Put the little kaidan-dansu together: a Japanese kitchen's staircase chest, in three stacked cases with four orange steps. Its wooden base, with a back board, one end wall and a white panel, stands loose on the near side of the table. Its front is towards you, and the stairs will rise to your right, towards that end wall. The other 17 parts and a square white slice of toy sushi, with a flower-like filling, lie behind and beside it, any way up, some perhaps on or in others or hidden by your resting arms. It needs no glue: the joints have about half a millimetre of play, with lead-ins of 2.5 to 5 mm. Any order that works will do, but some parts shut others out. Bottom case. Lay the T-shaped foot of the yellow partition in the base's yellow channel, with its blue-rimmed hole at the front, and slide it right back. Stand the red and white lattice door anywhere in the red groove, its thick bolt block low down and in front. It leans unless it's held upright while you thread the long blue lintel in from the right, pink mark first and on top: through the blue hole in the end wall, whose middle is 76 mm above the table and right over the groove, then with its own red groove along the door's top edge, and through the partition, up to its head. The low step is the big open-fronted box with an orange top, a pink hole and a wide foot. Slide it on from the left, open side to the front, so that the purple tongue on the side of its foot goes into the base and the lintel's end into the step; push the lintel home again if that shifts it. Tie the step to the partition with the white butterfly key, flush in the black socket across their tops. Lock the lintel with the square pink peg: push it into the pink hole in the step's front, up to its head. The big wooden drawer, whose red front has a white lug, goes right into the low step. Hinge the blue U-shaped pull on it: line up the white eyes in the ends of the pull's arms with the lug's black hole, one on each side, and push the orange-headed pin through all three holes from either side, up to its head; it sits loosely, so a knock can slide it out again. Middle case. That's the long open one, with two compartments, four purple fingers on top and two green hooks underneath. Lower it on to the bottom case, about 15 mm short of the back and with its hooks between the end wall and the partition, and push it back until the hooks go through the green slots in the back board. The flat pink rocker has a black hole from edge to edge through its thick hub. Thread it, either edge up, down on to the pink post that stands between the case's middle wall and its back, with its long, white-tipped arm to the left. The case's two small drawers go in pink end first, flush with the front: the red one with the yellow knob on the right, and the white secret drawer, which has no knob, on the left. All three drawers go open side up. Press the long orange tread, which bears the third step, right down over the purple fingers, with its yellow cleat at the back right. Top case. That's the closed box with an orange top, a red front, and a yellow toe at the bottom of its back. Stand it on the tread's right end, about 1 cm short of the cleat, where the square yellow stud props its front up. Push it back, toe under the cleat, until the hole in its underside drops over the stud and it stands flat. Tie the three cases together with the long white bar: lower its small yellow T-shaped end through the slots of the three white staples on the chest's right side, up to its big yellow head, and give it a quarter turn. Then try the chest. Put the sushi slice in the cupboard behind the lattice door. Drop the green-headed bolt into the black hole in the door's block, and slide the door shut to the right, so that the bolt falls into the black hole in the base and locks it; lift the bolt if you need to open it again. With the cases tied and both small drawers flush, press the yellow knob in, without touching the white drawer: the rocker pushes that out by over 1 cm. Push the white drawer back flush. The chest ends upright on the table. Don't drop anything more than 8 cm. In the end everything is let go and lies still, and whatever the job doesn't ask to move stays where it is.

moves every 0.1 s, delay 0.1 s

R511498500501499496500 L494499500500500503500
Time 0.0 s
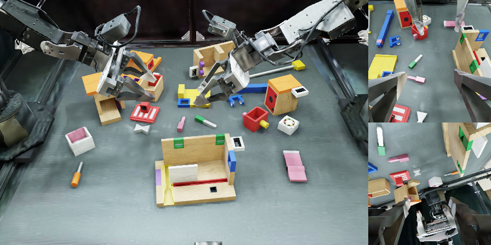C544 R505612386418558498482472406061 L483610391585552498501502600061

R517498502503500494500 L487497500500500507500
R518495500500498494500 L490496500500500505500
R526492500499496491489 L487494500500500507489
R535491499497496488489 L482491500500500509489
R537490501497499488493 L481489500500500510493
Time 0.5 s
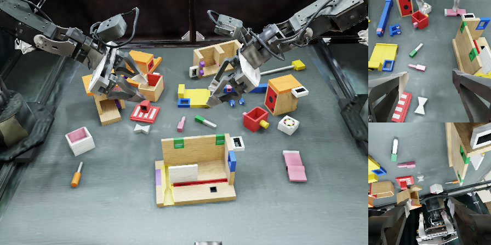C544 R513611385425566498485480403055 L476611391579561498501502600054

R538491503499499488500 L478489500501500512500
R540492504502497487500 L475488499501500513500
R539493505502497487500 L475488498500501514500
R539492506503497486500 L474487498500501514500
R541493505503496486500 L473488497500501515500
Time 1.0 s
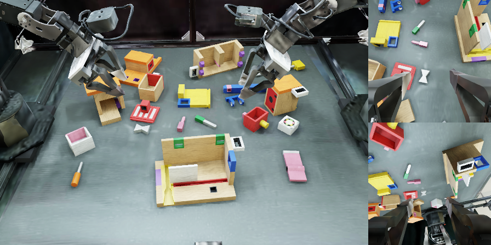C544 R530608385440580495485483403051 L465608392565576499500501600050

R538492505503496487500 L474488498500501514500
R537490505503497487500 L473488498500501514500
R538489505503497487500 L472488497500501514500
R535488504502496488500 L474488497501501514500
R535488504502496488500 L474488497501501514500
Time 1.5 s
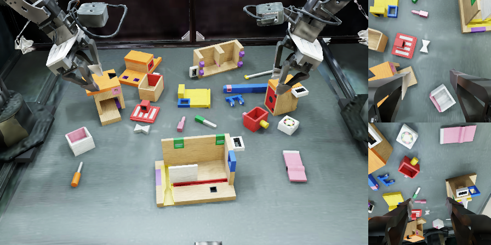C544 R548606386459591496488490401051 L451605392546589499500500600050

R536488504503496487500 L472488496500501515500
R535488504503497488500 L473489497500501514500
R535488503503496488500 L473489498500501514500
R536489502502496487500 L473489498500501514500
R533489502502496488500 L475489497500500514500
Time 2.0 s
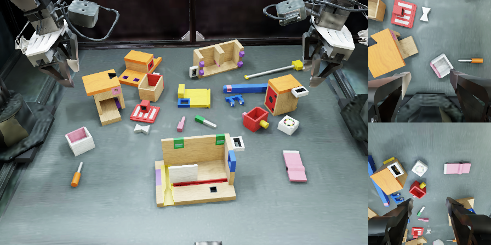C544 R566603387479598498492496400051 L438602392524597500501500600050

R521491501501497492500 L484491497500501509500
R516492501501497494500 L488492497500501507500
R515493501501497495500 L489493497500501507500
R515492501501497495500 L489493497500501506500
R512493500501497495500 L491494497500501505500
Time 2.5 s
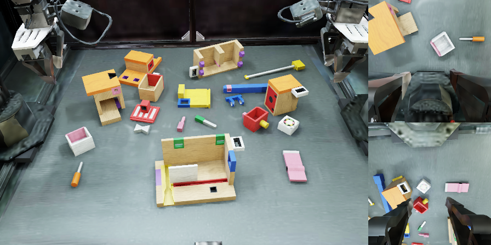C544 R576601388492600499495498400051 L430600392510600501501499600050

R509494499501497496500 L493494497500501505500
R507494499501498497500 L495494497500500504500
R506494500 L496495497500500503500
R506494500500498498500 L496496497500500503500
R505495500500498497500 L496496497500501503500
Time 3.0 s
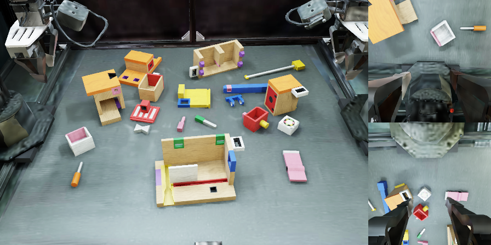C544 R581599388498600500497500400051 L426599392503600501501499600050

R504495500 L497495497
R501496500 L500496497
R499496500 L501497498
R498496500 L503497498
R497496500 L503497498
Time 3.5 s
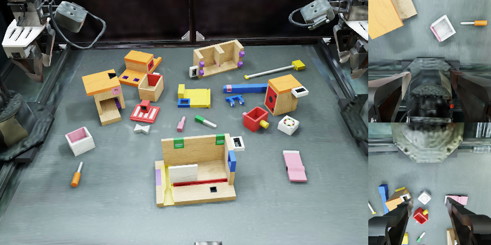C544 R584599388501600500498500400051 L424598392501600501501499600050

R497497500 L503497498
R497498500 L503497498
R498499500 L501498498
L501499498
hold
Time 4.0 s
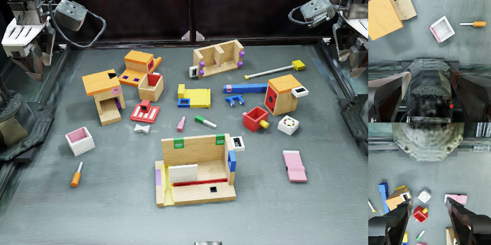C544 R583598388500600500499500400051 L425598391501600501502499600050

hold
hold
hold
R489507507500494500500
R478515514500487500500
R481513513500491500500
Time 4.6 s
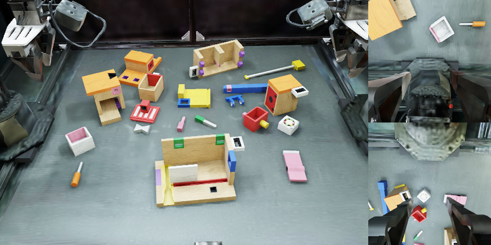C544 R581600389501600500506500400051 L425598391501600501502499600050

R478513514500491500485
R473514515500487500485
R474514515500488501491
R471512516500487501500
R468512516500485501500
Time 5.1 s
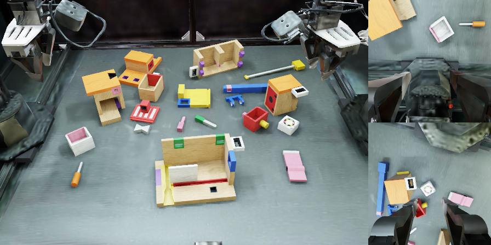C544 R570606395502600500525499403037 L425598391501600501502499600050

R471511514500487501500
R470510515500488501500
R467509516500486501500
R471508514500488501500
R470507514500487502500
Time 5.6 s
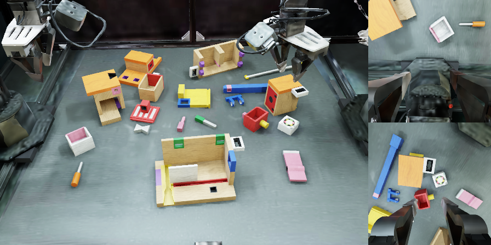C544 R557612401503600499547498412037 L425598391501600501502499600050

R467507515500485502500
R471505513500487502500
R469506513500487501500
R466506515500486501500
R470504514500488502500
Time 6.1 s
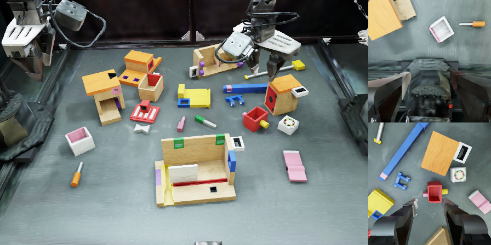C544 R544616406503600499567497426037 L425598391501600501502499600050

R469503514500488502500
R467504515500486502500
R471503513500487502500
R470502513500487502500
R466502514500485502500
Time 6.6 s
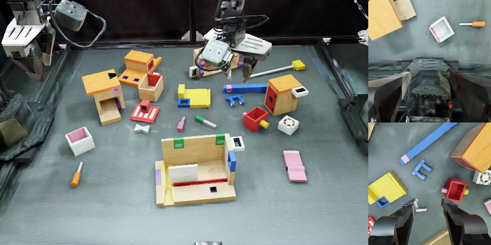C544 R530621411504600499582497443037 L425598391501600501502499600050

R470501513500487502500
R470501513500487502500
R467501515500486501500
R471500513500488501500
R470500513500487502500
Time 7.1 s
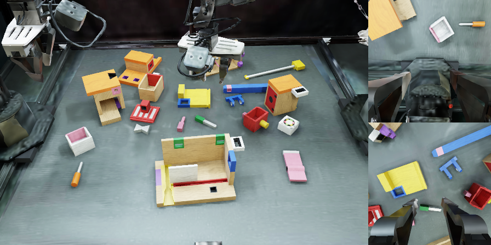C544 R515626416504600499593496463037 L425598391501600501502499600050

R467500514500486502500
R471499513500488502500
R475499512500489502500
R478499510500490502500
R480498509500491502500
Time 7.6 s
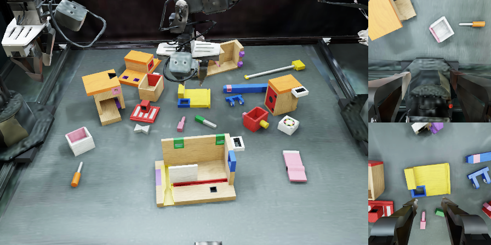C544 R503631420505600499599495484037 L425598391501600501502499600050

R484496508501493502500
R488494508501495502500
R493495506500497503500
R497496504
R498495504
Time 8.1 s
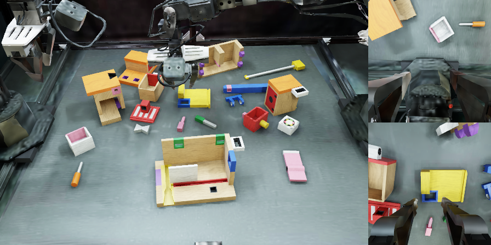C544 R497634422506600499600494494037 L425598391501600501502499600050

R499497503500500502500
R500497503
R500496503
R501493503
R502492502
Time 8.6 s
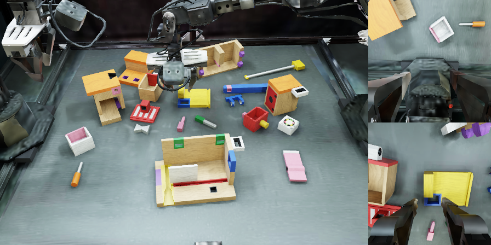C544 R496637422505600499600495495037 L425598391501600501502499600050

R502490502
R502490502
R503490502
R503490502
R502490502
R500490501
R500493501
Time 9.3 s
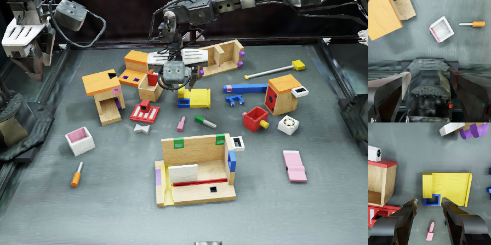C544 R496637423504600499600496494037 L425598391501600501502499600050

R500496500
R500498500
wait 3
R499503501
R498505503501501501500
R498505503
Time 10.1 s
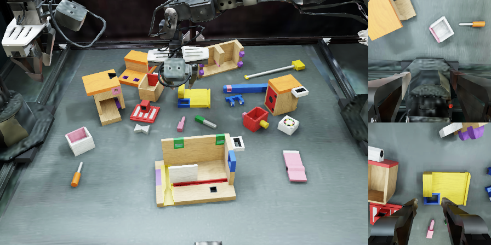C544 R496636423503600499600497494037 L425598391501600501502499600050

R498508503
R499510503
R500511502500501500500
R500513502
R501515501
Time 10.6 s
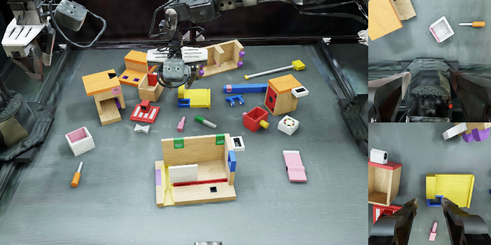C544 R495636424501600500600499494037 L425598391501600501502499600050

R501512501
R502515500
R502516500
R502516500
R502512500
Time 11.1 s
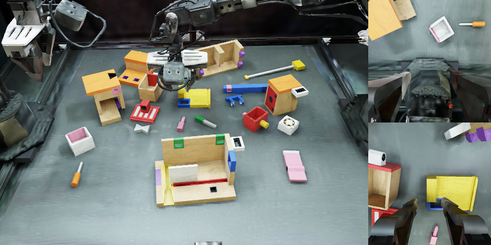C544 R495639424500600500600500494037 L425598391501600501502499600050

R502510500
R502509500
R502509500
R502507500
R501504500
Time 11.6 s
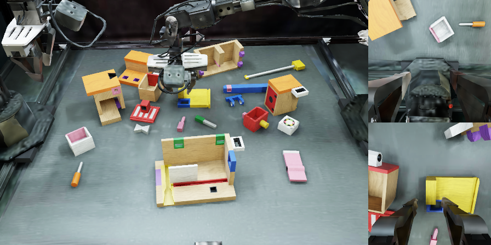C544 R495641424501600500600499494037 L425598391501600501502499600050

hold
hold
hold
hold
R500499500500499500464
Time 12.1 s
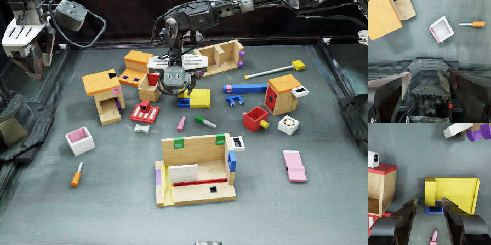C544 R496642424502600500600498493037 L425598391501600501502499600050

R500499500500499500464
R499499500500499500477
R499499500500499500486
R500500500500499500486
R499500500500499500486
hold
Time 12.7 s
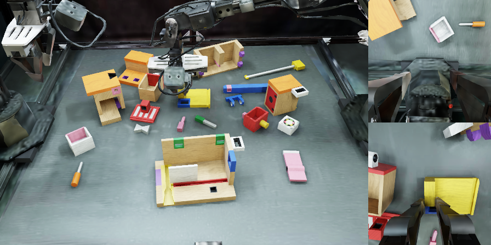C544 R496642424502600500600498494016 L425598391501600501502499600050

hold
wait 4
R497494498500500502490 L501500501
R494488497501500503490 L501500502499499500500
R494477496501499504490 L512500505494493500500
R495468494500499504490 L523499508489488500500
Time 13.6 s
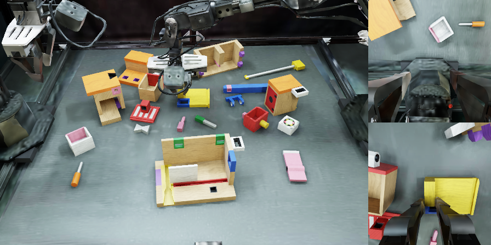C544 R495641424502600500600498494016 L426598391501600499501501600050

R498459486501498509490 L530498511485484500500
R500455478501498515490 L531497511484483499500
R500468480501498512490 L521497508489489498500
R501474476501498512490 L521496506490489498500
R504478474502499514490 L523495504488489498500
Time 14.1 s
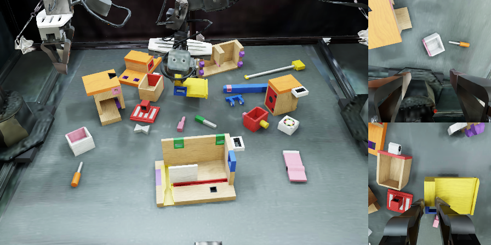C544 R494628420488599501599512496016 L436597394502598481481519596050

R502471468502498518490 L527495507486486498500
R501469463501498518490 L527495509486485498500
R501476468501498514490 L522496508489489498500
R501477468501499514490 L522495508489489498500
R501476467501499515490 L523495508488488498500
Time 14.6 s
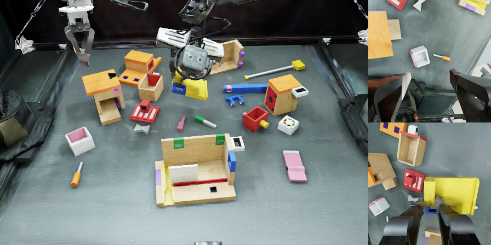C544 R494617409465594503594535499016 L446596397508593464464536586050

R501479471501498513490 L520495508490489498500
R501479469501498513490 L521495508490488498500
R501477468501499515490 L524494507488487498500
R501479471500498513490 L520494507490489498500
R501479469500498513490 L521494508490489498500
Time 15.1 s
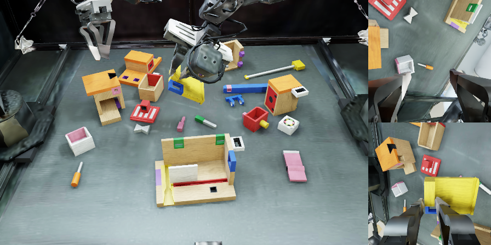C544 R494607398446584504584554502016 L455596399515586451452550572050

R502477468501498514490 L524493508488487497500
R502480471501498513490 L520494508490489498500
R502489480500498508490 L523494509489487497500
R502498491 L527493509487486497500
R502501496 L531493510485483497500
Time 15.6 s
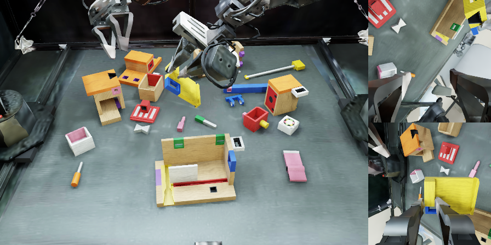C544 R493599388433574503574567505016 L465595402525577441441560554050

R502503497 L532492510484483497500
R502502497 L533493509484483497500
R502502497 L532493508485483497500
R501502497 L521493506490488498500
R500501497 L518495502491490497500
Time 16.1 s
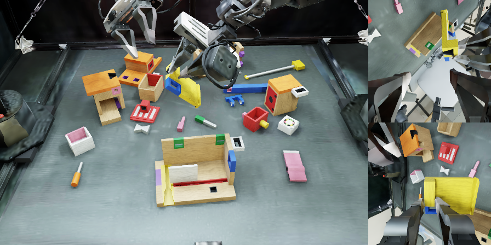C544 R494599388432574503574568504016 L478595405541562433433570524050

R500501498 L517496500491490497500
R501501498 L516498499491490498500
L511498498493492499500
L507500496496495499500
L505500494497497499500
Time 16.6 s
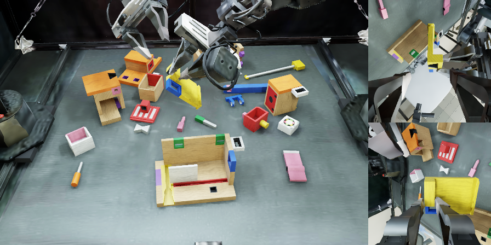C544 R494600387432574503574567504016 L485595405551554433432573507050

L504501492
L503501490
L503501491
L502500491
L500499493
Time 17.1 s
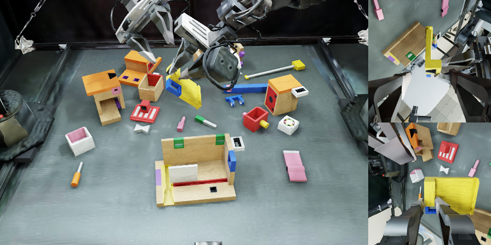C544 R494599387432574503574568504016 L488597404552553433432573505050

L498498495
L498497497
L498496497
L498496497
L498496497
L498496497
L498496498
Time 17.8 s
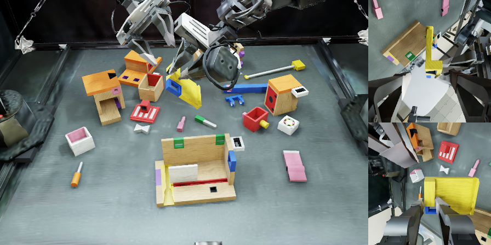C544 R494599387432574503574568504016 L488598403552553433431573504050

L498496499
L499498499
hold
hold
hold
